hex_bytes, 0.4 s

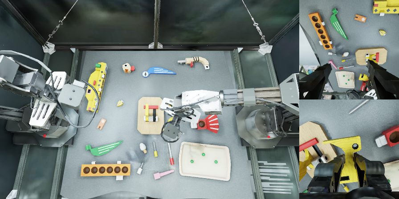R 114 732 176, -1 100 1, 90 1 -43, 15. L -237 513 132, 26 96 -14, 17 10 98, 59. Camera 828, 0 95 32, 100 0 0

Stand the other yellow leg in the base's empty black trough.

83D7335AA8A36B6992FFF78E75F8AF9A57F0968003
